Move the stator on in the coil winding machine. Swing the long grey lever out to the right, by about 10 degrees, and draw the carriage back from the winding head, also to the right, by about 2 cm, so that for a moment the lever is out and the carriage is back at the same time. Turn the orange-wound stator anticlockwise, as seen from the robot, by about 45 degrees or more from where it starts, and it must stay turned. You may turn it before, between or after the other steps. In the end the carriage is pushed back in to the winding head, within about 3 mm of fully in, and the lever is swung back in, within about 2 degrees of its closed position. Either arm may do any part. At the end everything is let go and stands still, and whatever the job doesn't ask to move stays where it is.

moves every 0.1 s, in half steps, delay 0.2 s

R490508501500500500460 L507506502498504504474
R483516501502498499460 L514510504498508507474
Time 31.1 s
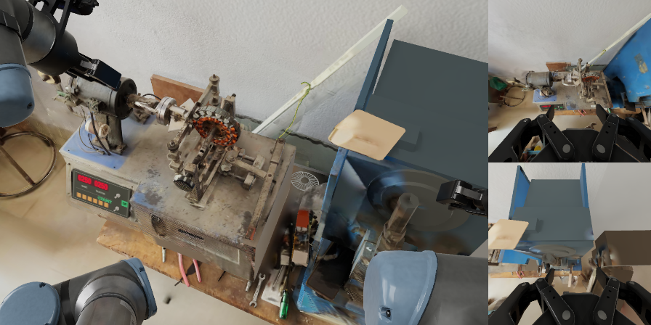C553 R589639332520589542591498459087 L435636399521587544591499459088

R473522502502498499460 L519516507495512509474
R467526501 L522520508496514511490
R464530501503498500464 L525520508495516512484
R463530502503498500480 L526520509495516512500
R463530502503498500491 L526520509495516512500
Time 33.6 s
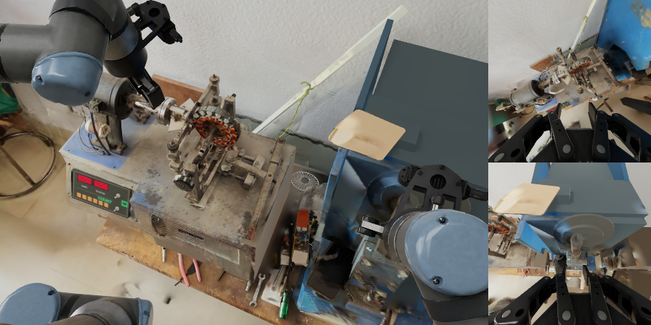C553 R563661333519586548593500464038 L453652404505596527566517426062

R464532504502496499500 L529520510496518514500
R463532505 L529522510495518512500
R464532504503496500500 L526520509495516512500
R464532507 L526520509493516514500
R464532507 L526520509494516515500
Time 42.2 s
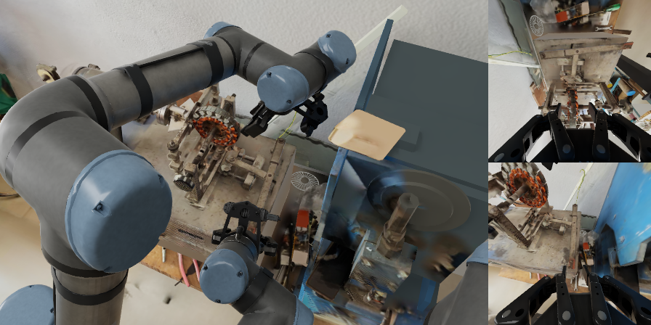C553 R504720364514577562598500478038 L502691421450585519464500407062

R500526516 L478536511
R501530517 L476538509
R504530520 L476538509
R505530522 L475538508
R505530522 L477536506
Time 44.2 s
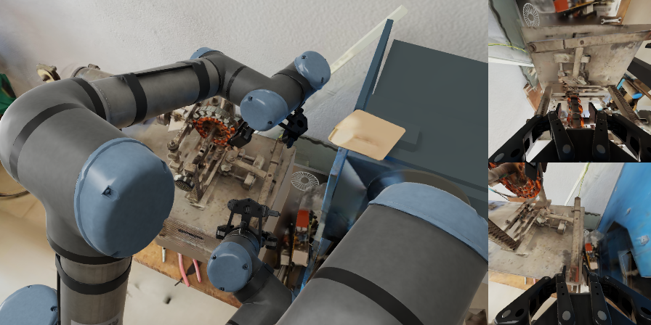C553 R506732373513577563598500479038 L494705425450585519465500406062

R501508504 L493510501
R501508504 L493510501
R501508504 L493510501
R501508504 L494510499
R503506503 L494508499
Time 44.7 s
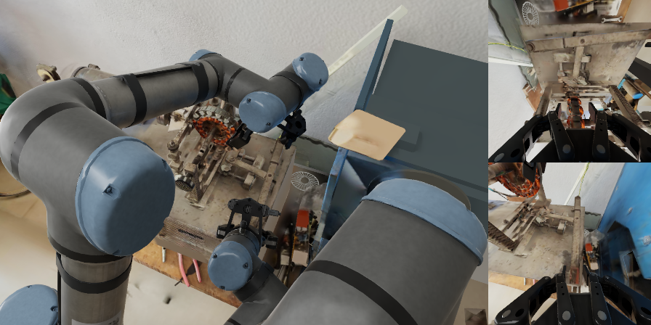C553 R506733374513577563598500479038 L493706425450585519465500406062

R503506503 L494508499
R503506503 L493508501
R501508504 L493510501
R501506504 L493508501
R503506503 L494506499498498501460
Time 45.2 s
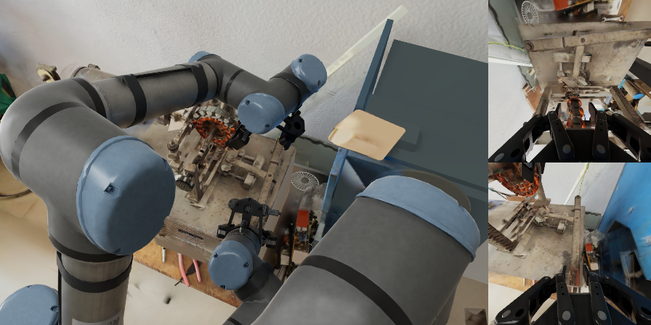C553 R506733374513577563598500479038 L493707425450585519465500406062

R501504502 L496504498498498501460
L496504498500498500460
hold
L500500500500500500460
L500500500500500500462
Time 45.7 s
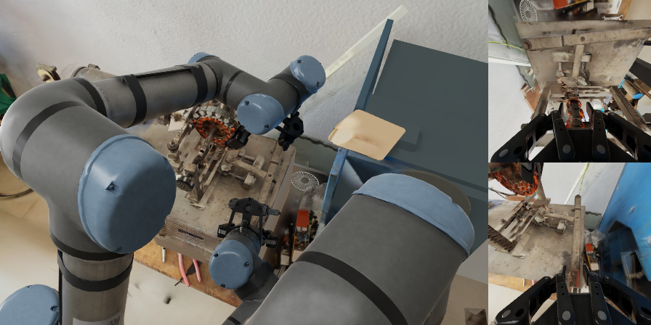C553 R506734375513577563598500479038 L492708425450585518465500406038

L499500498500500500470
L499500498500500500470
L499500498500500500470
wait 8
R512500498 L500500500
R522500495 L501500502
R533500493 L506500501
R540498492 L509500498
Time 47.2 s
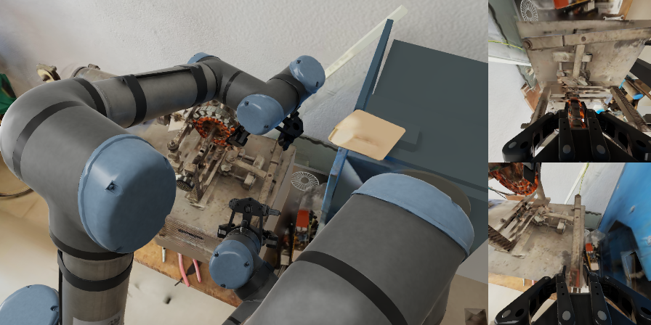C553 R507734375514577562598500479038 L492708425450585519465500406031

R543498493 L517500496
R545498491 L523500494
R548498492 L529498491
R548498492 L531498490
R548498492 L529496491498500494490
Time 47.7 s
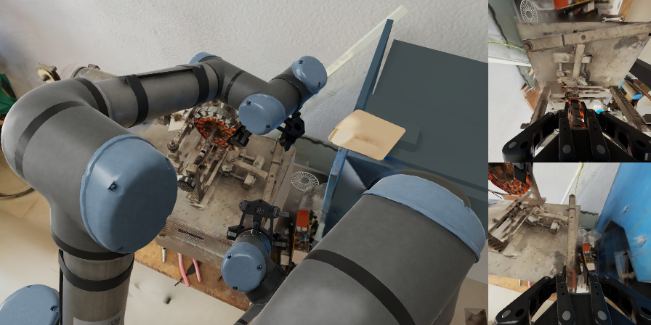C553 R513734373514577562598500479038 L493708425450584518466500406031

R546498490 L526496491495500488490
R536498493 L522490495492502478490
R525500495 L519486495488502471490
R513500497 L516482497485502460490
R507500499 L513478497483502454490
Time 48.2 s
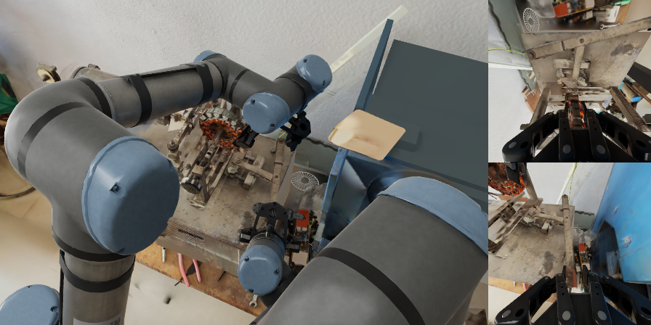C553 R519734372514577562598500479038 L497708423454588516466500406031

L512474498482500447490
L512472498481500446490
L510470499481500443490
L507470499481500443490
L506470501480500441490
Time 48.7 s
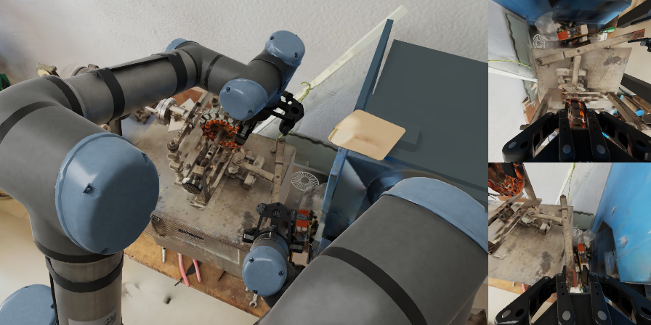C553 R520734372513577563598500479038 L499705423481598506466499406031

L504468502480502441490
L501468502481502443490
L500468503481502443490
L498470504484500446490
L498470504483500449490
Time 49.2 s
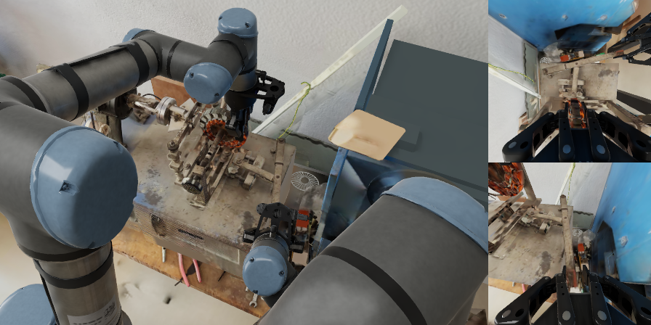C553 R520734372513577563598500479038 L499702423507600496465499406031

L498474504485500457490
L498478504489500465490
R488500502 L495484504494500477490
R475500505 L494488505497500484490
R467498507 L489490506499500490490
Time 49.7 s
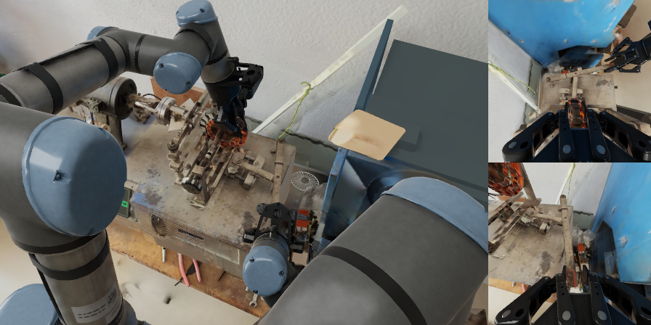C553 R520734372513577562598500479038 L499699423530595488465499406031

R461498509 L489492506
R467498507 L489494506
R467498507 L489494506
R470498507 L489494506
R470498507 L489496506
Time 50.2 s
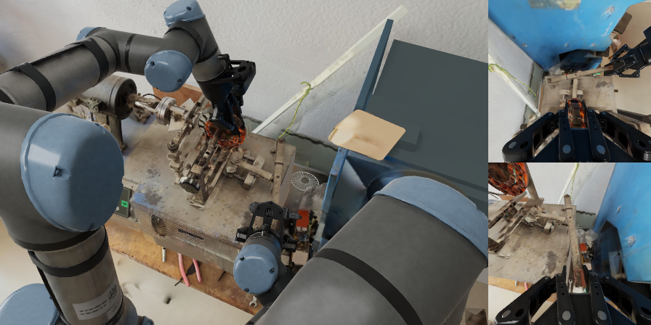C553 R516734373513577562598500479038 L497698423534593487465499406031

R477500506 L492496506
R478500505 L492496506
R480500507 L492496506
R480500507 L491496505
R480498507 L491496505
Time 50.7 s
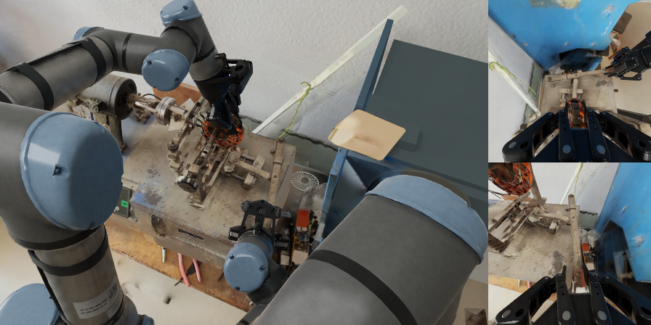C553 R512734373513577562598500479038 L496698424534593487465499406031

R484498506 L494496505
R485498504 L494496505
R487498503 L494496505
R487500503 L494496505
R487500503 L494496505
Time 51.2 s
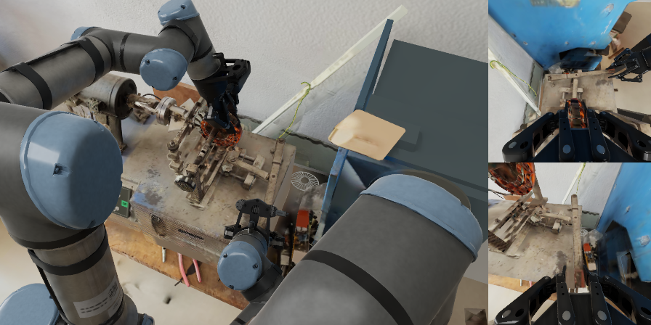C553 R509734374513577562598500479038 L495698424534593487466499406031

R487500503 L494496505
R487500503 L495496504
R490498503 L495496504
R490498503 L495496504
R490498503 L495496504
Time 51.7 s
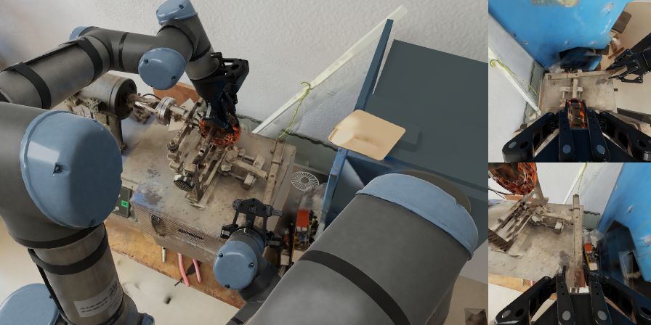C553 R508734374513577562598500479038 L494698425534593487465499406031

R490498503 L495496504
R490498503 L494496505
R491500502 L494496505
R491500502 L494496505
R491500502 L494498505
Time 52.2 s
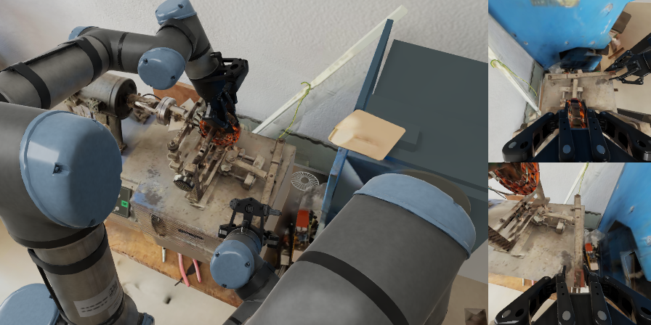C553 R506734375513577562598500479038 L494698425534593487465499406031

R491500502 L494498505
R490498503 L491498505
R493498504 L491498505
R494498502 L491498505
R497498503 L494498505
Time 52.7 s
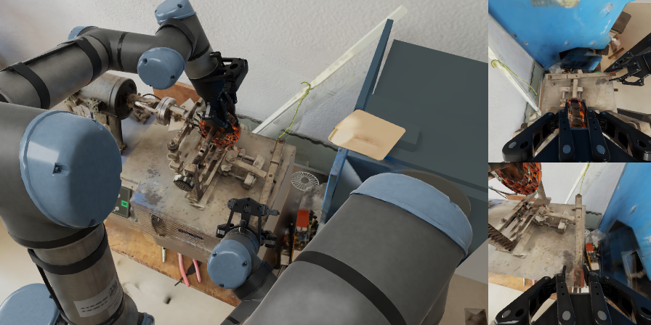C553 R505734375513577562598500479038 L494698425534593487465500406031

L494500505
L494500505
L494500505
L494500505
L494500505
L494500505
R504500499 L497500503501500502532
R509500498 L501500502501500502532
R511498494 L501500502501500502532
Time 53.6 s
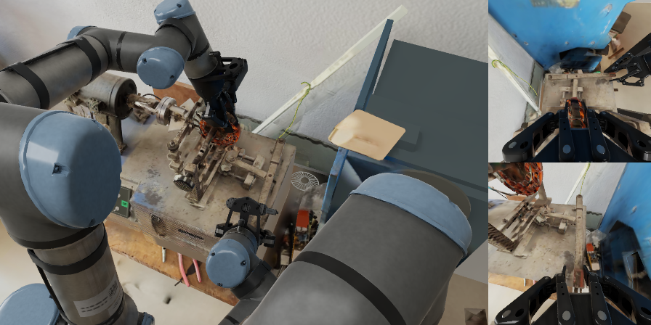C553 R505734375513577563598500479038 L493697425534593487465500406031

R514496491 L500500503501500502532
R510484481 L497488503501500502529
R505472472 L495476504501502502515
R498452457 L482442507
R492436444 L472412513
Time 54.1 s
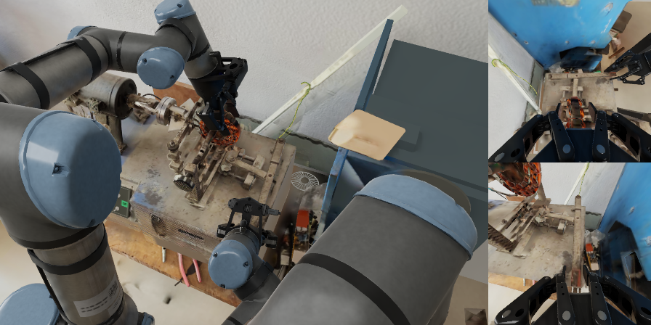C553 R506733374513577563598500479038 L493697425534593487466500406062

R489426436 L462384516
R489420431 L453368518
R491438445 L463394515
R496458461 L474424509
R499478477 L484454506
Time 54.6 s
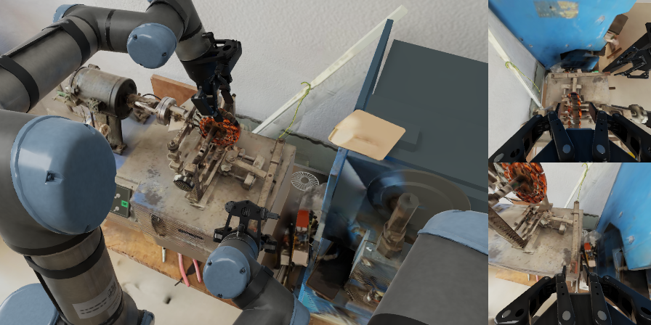C553 R504722366513577563598500479038 L488683427533593487465500406062

R500490487 L493476504
R502496493 L496486501
R502500496 L498492501
L498494501
hold
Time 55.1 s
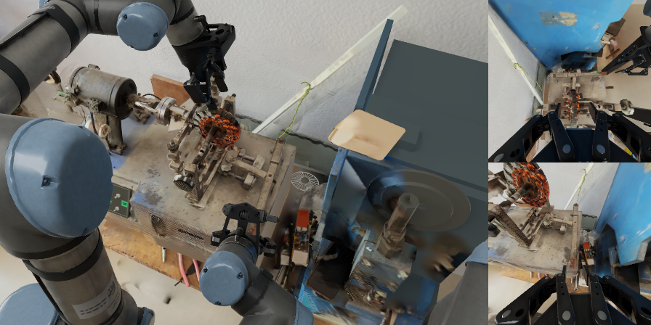C553 R504719363513577563598500479038 L486678428533593487465500406062

hold
hold
hold
hold
hold
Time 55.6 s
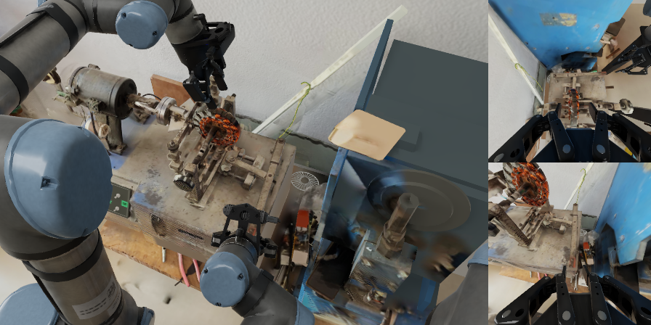C553 R504720363513577563598500479038 L486677428533594488465500406062

hold
hold
hold
hold
hold
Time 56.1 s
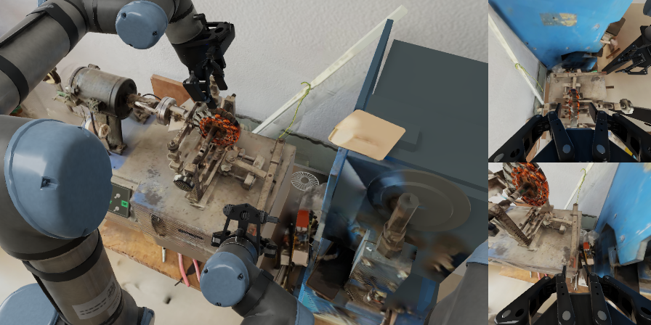C553 R504720363513577563598500479038 L486677428533594488465500406062

hold
hold
hold
hold
hold
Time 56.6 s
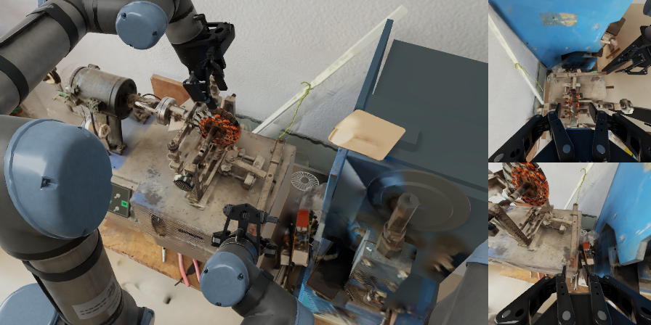C553 R504720363513577563598500479038 L486677428533594488465500406062

done
